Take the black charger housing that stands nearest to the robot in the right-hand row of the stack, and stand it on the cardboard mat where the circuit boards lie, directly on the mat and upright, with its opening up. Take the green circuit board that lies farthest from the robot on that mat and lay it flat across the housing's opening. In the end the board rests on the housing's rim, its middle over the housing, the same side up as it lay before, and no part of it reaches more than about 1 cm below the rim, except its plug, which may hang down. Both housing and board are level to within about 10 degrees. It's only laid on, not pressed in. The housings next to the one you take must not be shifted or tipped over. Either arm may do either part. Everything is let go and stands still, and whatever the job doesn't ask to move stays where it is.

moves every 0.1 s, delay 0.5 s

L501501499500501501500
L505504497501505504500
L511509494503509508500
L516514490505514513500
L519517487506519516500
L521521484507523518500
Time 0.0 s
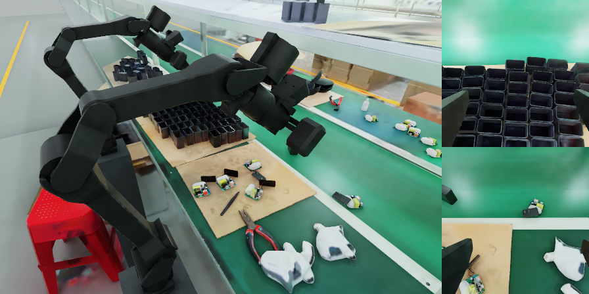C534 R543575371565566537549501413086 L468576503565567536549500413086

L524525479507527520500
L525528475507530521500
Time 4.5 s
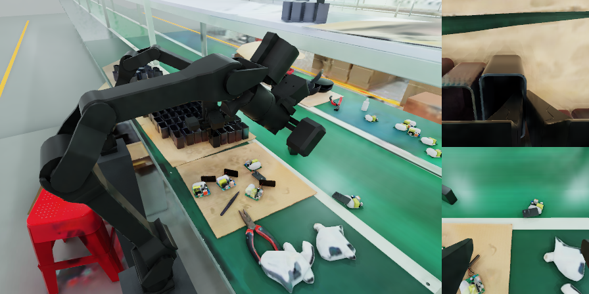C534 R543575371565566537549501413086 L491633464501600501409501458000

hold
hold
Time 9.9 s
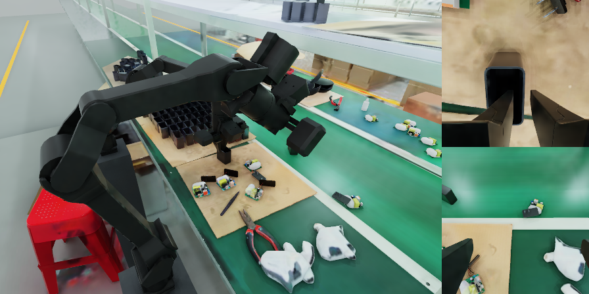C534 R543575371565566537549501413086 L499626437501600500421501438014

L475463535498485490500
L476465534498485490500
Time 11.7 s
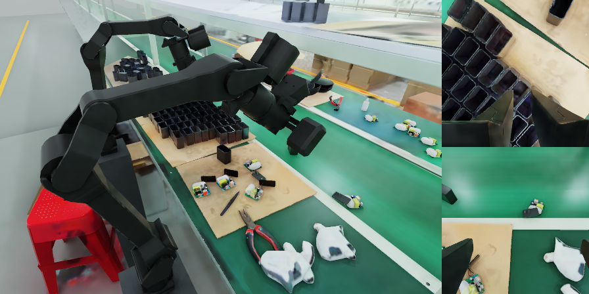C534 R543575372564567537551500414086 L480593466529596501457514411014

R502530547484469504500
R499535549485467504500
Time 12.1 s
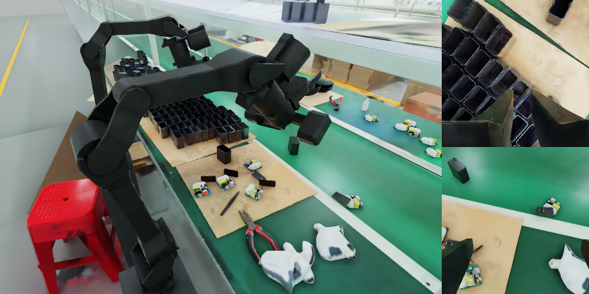C534 R546583386548578541575488435086 L480593466529596501457514411014

R487546546488465505500
R484546543490467505500
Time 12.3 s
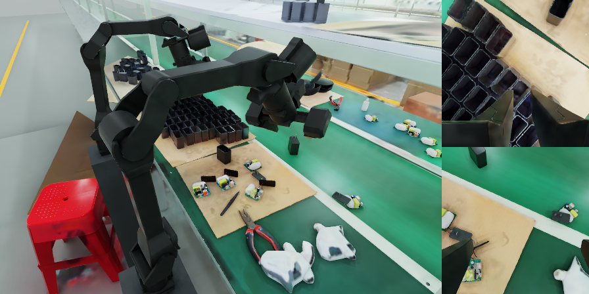C534 R546588393539582541585485450086 L480593466529596501457514411014

R482545538492469505500
R481542532494472505500
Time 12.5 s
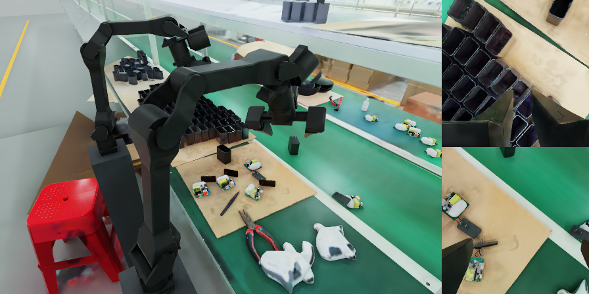C534 R545598405522589540597485479086 L480593466529596501457514411014

R481537526495475504500
R483531520496480504500
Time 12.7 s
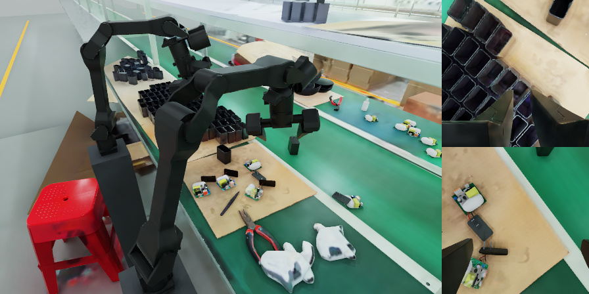C534 R542608414509593537599488504086 L480593466529596501457514411014

R487523515498485503500
R492514508499492502500
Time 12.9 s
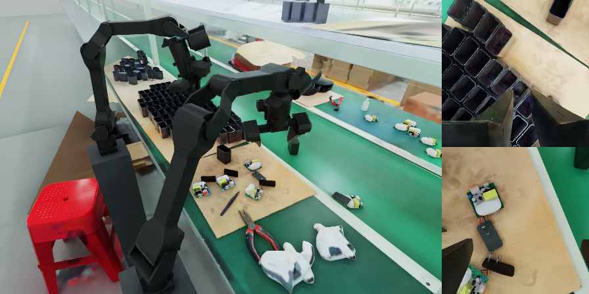C534 R539615420501594534598492521086 L480593466529596501457514411014

R497506503500497501500
hold
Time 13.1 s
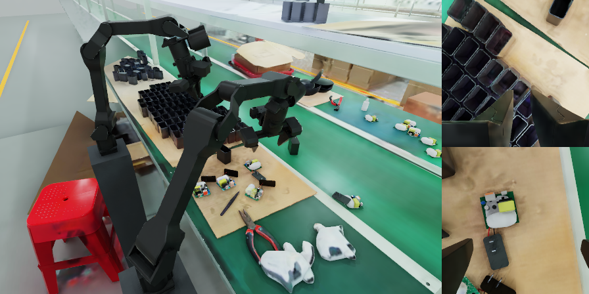C534 R535623425492595529592496538086 L480593466529596501457514411014

hold
hold
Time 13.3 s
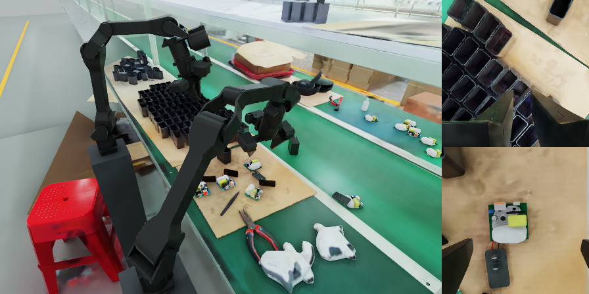C534 R532628428486595526588499548086 L480593466529596501457514411014

hold
hold
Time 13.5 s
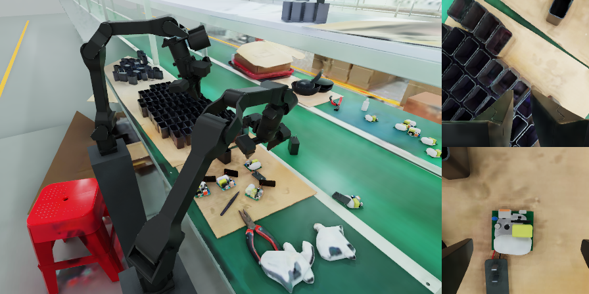C534 R531629429485595526586500551086 L480593466529596501457514411014

R498505499500500500478
R496511497500501500478
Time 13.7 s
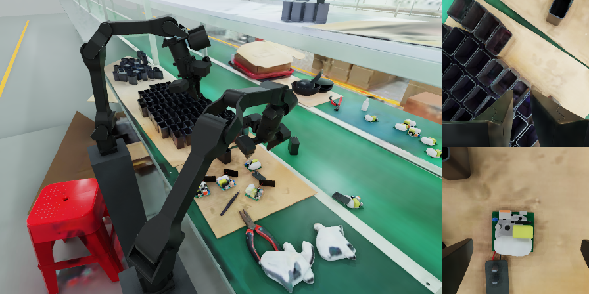C534 R531629429485595526586500551086 L480593466529596501457514411014

R494514496500501500491
R495514497500501500509
R497514497
R498514497
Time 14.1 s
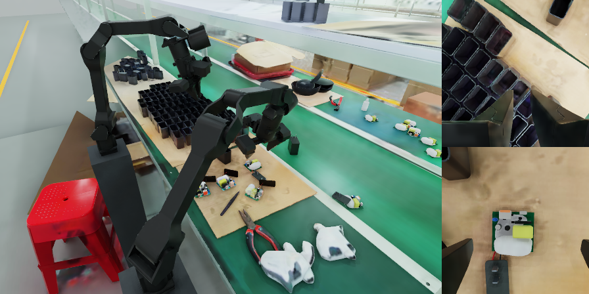C534 R531630429485595526586500551064 L480593466529596501457514411014

R498509499
R500509500
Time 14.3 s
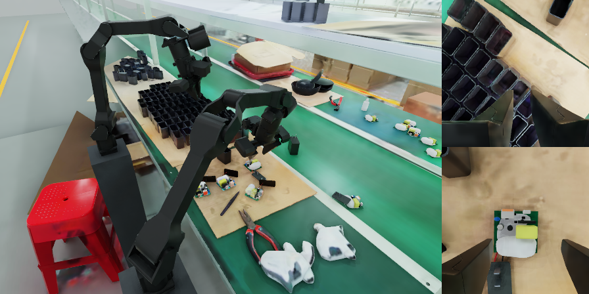C534 R530632428485595526587500550067 L480593466529596501457514411014

R500511500
R500510499
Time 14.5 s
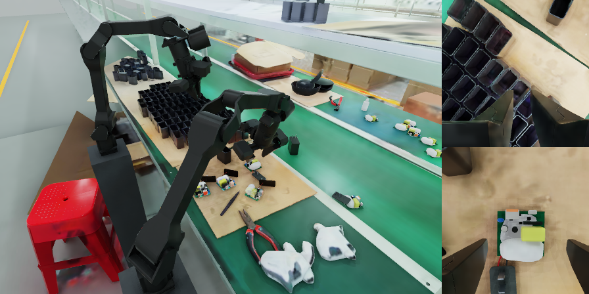C534 R529636427485595526587500550063 L480593466529596501457514411014

R500507499
R500505500
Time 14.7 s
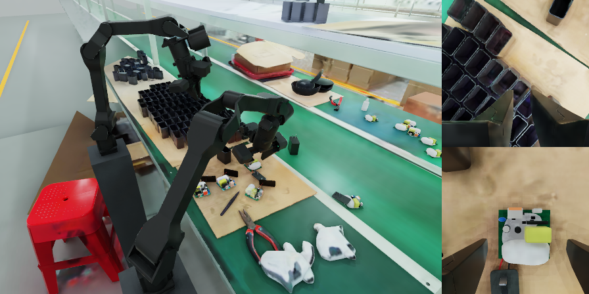C534 R529637427485595526587500550063 L480593466529596501457514411014

R500503500500500500460
R500501499499500500460
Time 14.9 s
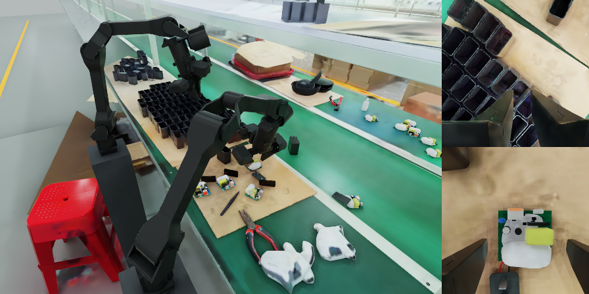C534 R529639427485595527587500550063 L480593466529596501457514411014

R500500500500500500460
R500500500500500500460
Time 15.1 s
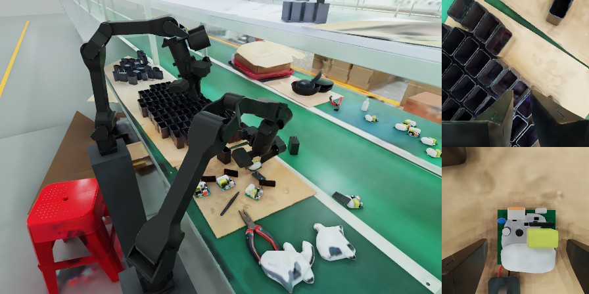C534 R529641427485595527587500550063 L480593466529596501457514411014

R500500500500500500460
R500501500500500500460
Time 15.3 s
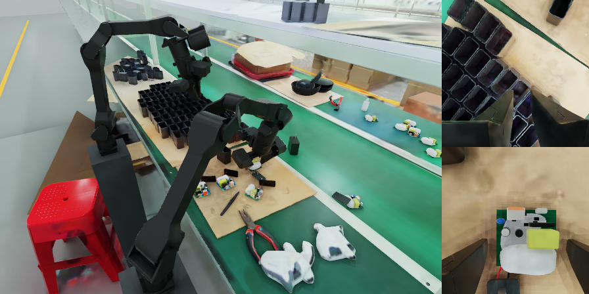C534 R529641427485595527587500550048 L480593466529596501457514411014

R499497502
R497494504
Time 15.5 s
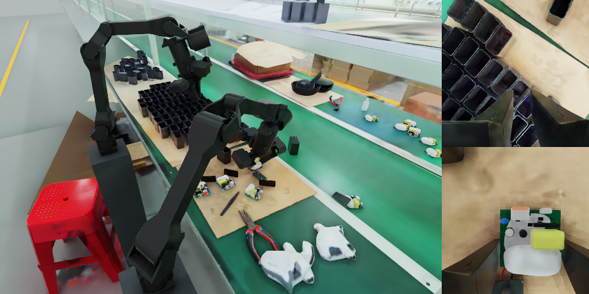C534 R529642427485595526587500550043 L480593466529596501457514411014

R497487504
R498482503
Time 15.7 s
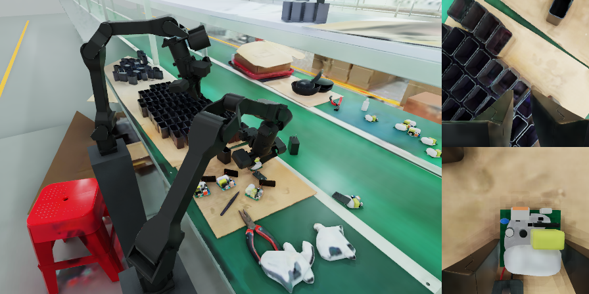C534 R529642427485595526587500550043 L480593466529596501457514411014

R494476505500499500490
R490473507500497500490
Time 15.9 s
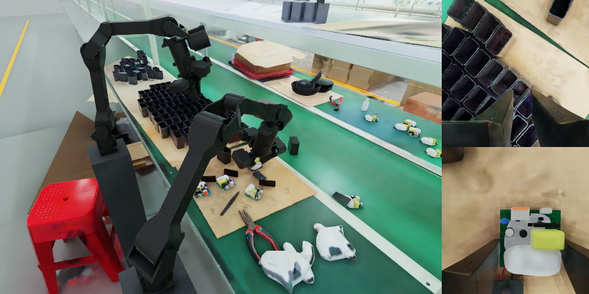C534 R529641427485595526587500550043 L480593466529596501457514411014

R481473511500493500490
R476475512500490500490
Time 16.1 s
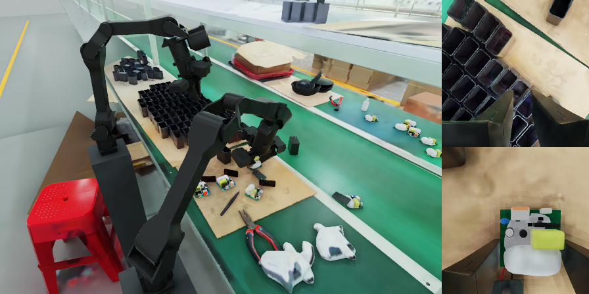C534 R528640428485595526587500550043 L480593466529596501457514411014

R478481511500490500490
R482485509500492500490
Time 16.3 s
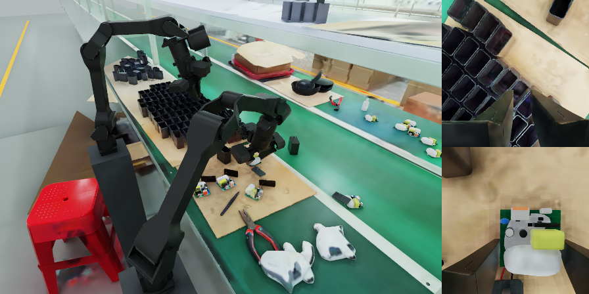C534 R528635429485595526587500550043 L480593466529596501457514411014

R491492504500496500490
R497497501
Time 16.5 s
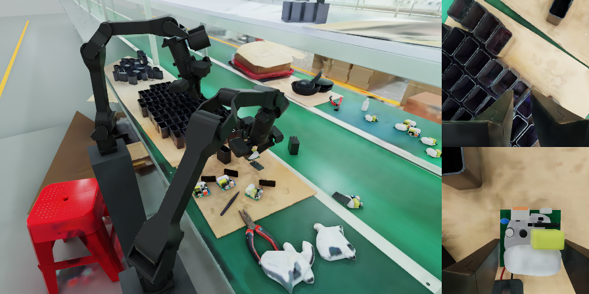C534 R524630431484595525585500553043 L480593466529596501457514411014

hold
hold
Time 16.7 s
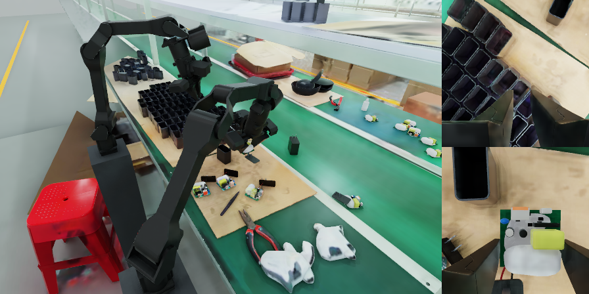C534 R519625434482595524580500560043 L480593466529596501457514411014

hold
hold
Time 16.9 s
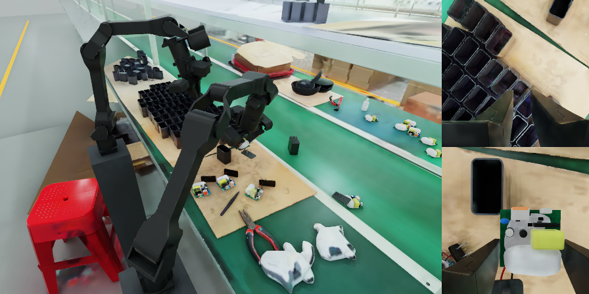C534 R517624434481595523578501562043 L480593466529596501457514411014

R495501502
R488501504
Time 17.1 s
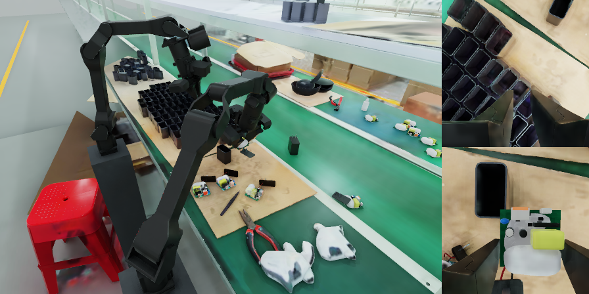C534 R517624434481595523578501562043 L480593466529596501457514411014

R486501503
R488502502
R489501502
R490502502
R490501502500501500490
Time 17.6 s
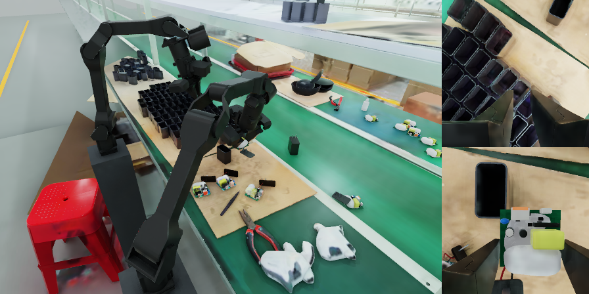C534 R515624435481595523578501563043 L480593466529596501457514411014

R491501502
R492501501
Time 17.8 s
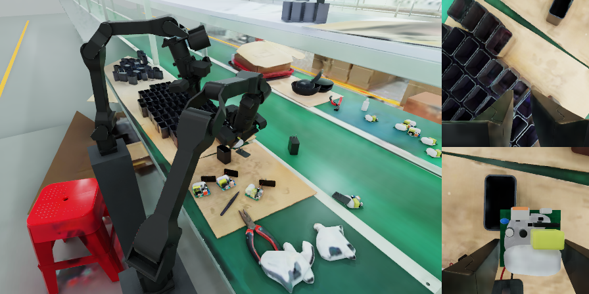C534 R512624436481595523578501563043 L480593466529596501457514411014

R493501501
R495500501
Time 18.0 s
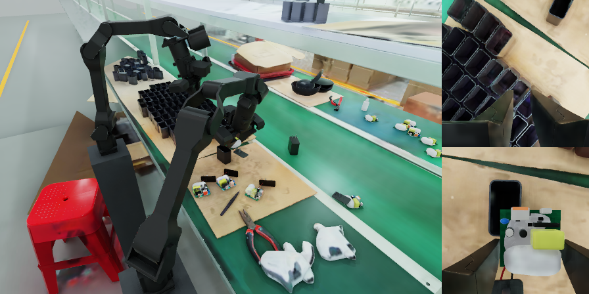C534 R510625436481595523578501563043 L480593466529596501457514411014

R495501501
R496501501
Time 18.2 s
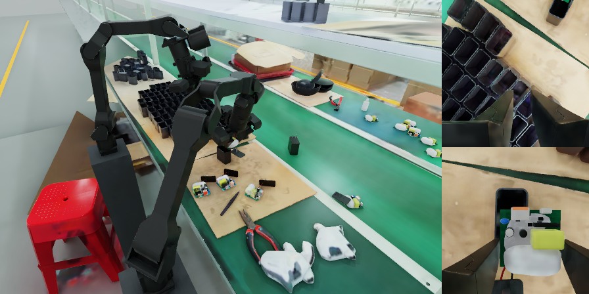C534 R508625436481595523578500562043 L480593466529596501457514411014

R495502501
R496502501
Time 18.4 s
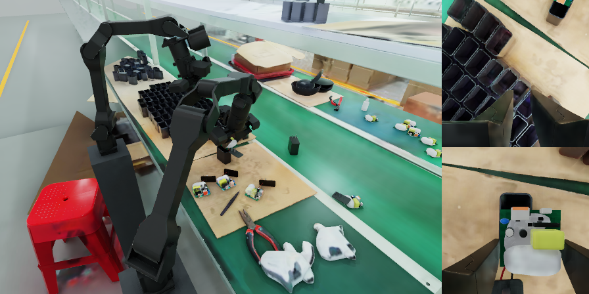C534 R507625437481595523578500562043 L480593466529596501457514411014

R496502501
R497502501
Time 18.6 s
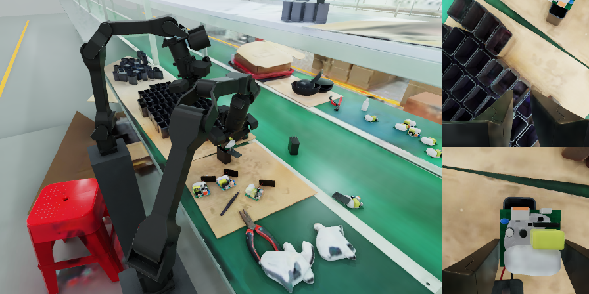C534 R506625437481595523578500562043 L480593466529596501457514411014

R496502501
R497503500
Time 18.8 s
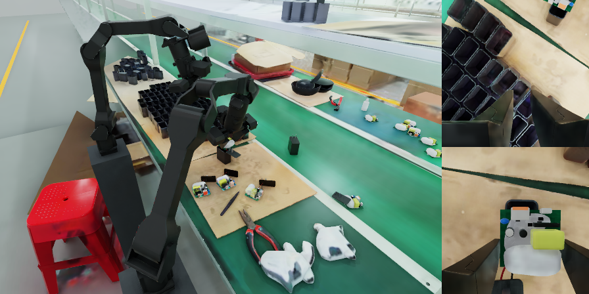C534 R505625437481595523578500562043 L480593466529596501457514411014

R499504500
R500505500
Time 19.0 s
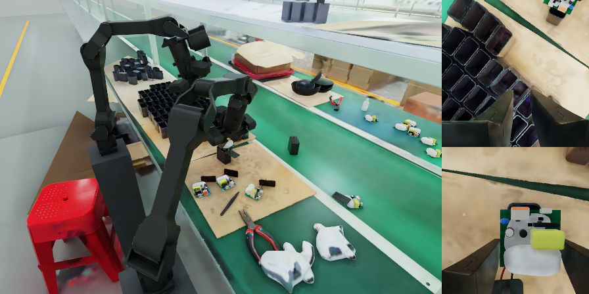C534 R504626437481595523578500562043 L480593466529596501457514411014

R500504500
R500505500
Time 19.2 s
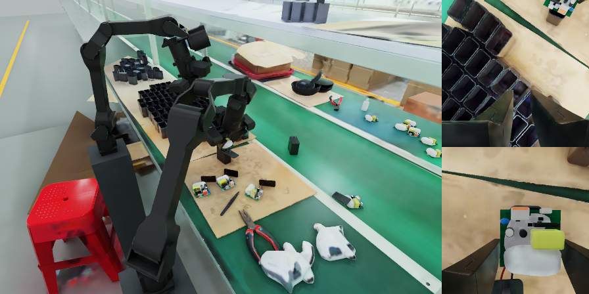C534 R503626438481595523578500562043 L480593466529596501457514411014

R500503500
hold
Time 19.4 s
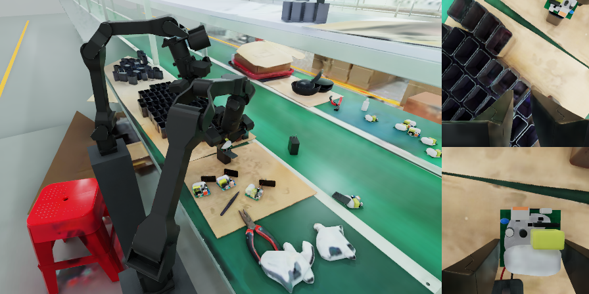C534 R503627438481595523578500562043 L480593466529596501457514411014

hold
hold
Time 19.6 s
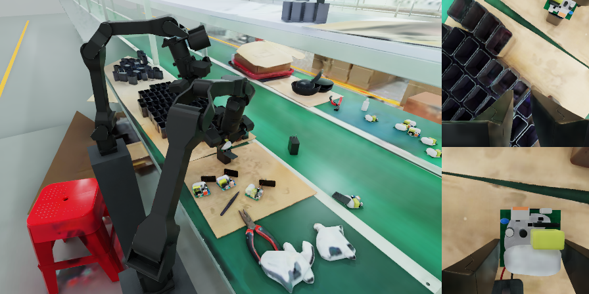C534 R503628438481595523578500562043 L480593466529596501457514411014

hold
R500500500500501500528
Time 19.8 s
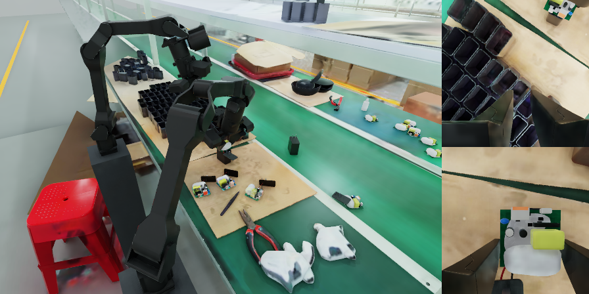C534 R503628438481595524578500562043 L480593466529596501457514411014

R500500500500501500528
R501500499500500500527
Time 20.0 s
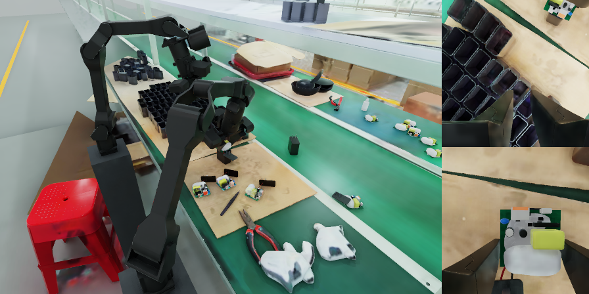C534 R503628438481595523578500562043 L480593466529596501457514411014

R500500500500500500507
hold
hold
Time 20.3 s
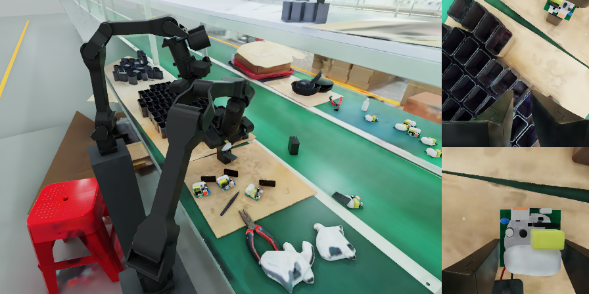C534 R503629438481595523579500562043 L480593466529596501457514411014

hold
hold
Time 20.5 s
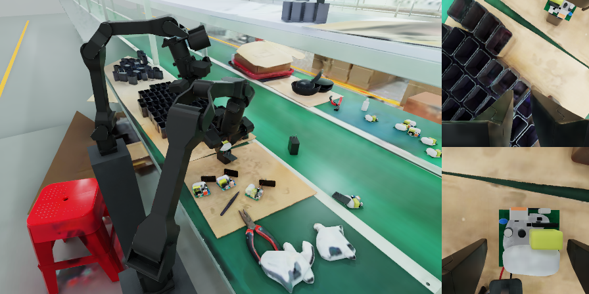C534 R503629438481595524579500561072 L480593466529596501457514411014

R500493499
R501485498
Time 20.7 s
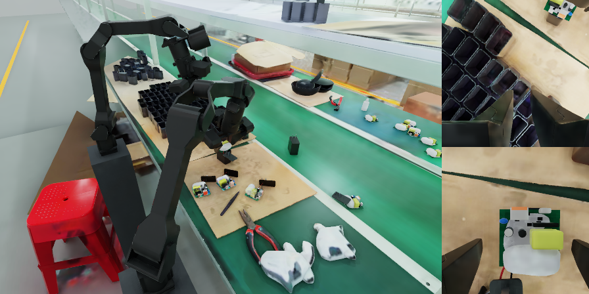C534 R503629438481595524579500561071 L480593466529596501457514411014

R501473494
R499467490
R495466485
R491468481
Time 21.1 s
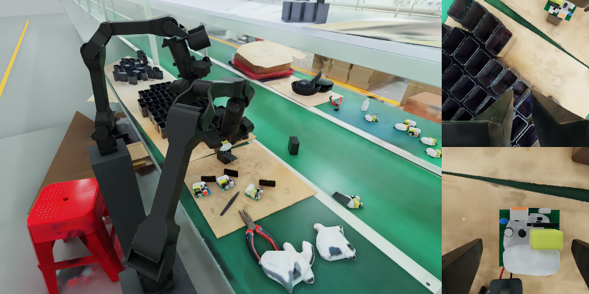C534 R503628438481595524579500561071 L480593466529596501457514411014

R491476483
R493482487
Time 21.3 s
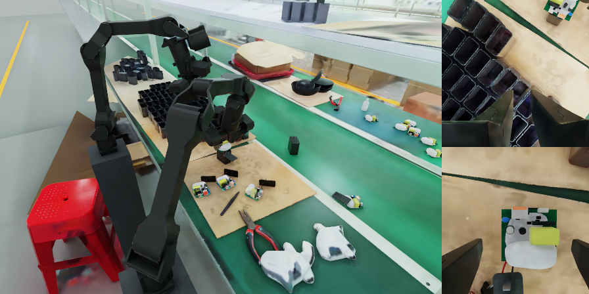C534 R503623437482595524579500561071 L480593466529596501457514411014

R497492493
R499498498
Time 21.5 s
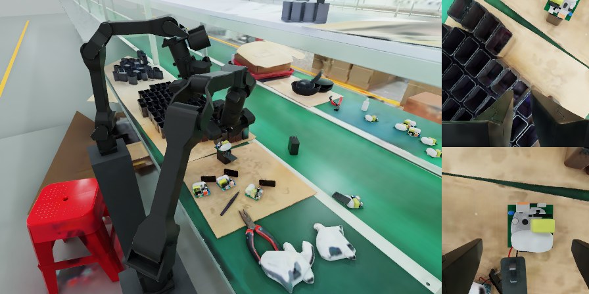C534 R503616434482595524579500561071 L480593466529596501457514411014

hold
hold
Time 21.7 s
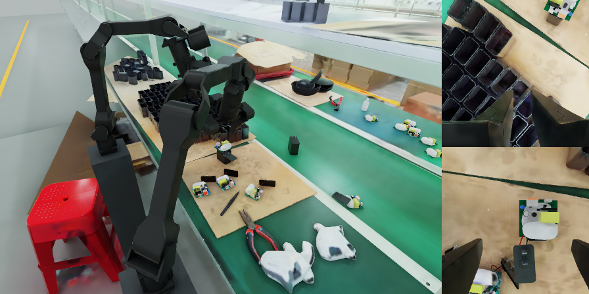C534 R500609430482595524579500561071 L480593466529596501457514411014

hold
hold
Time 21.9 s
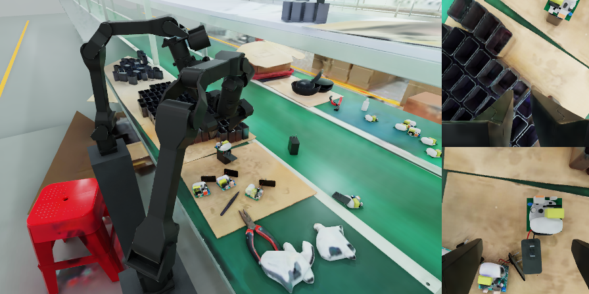C534 R500608429482595524579500561071 L480593466529596501457514411014

hold
hold
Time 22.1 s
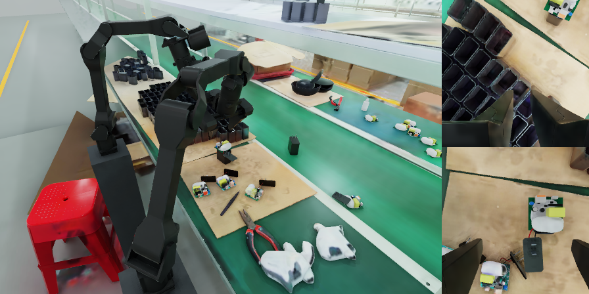C534 R500608429482595524579500561071 L480593466529596501457514411014

hold
hold
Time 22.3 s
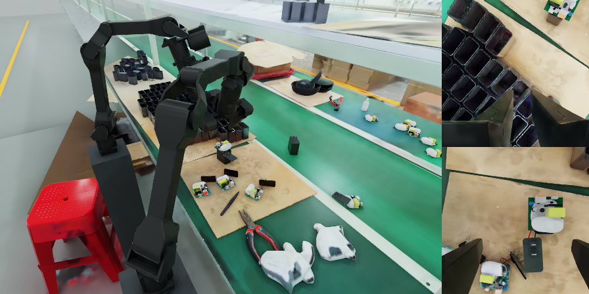C534 R500608429482595524579500561071 L480593466529596501457514411014

hold
hold
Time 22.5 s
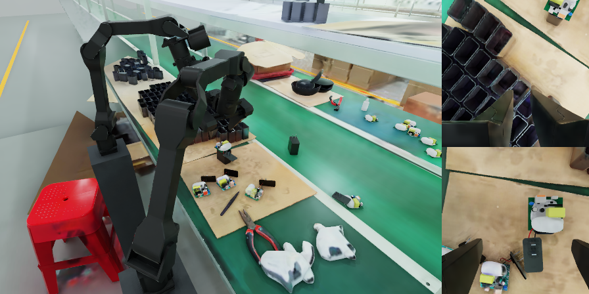C534 R500608429482595524579500561071 L480593466529596501457514411014

hold
hold
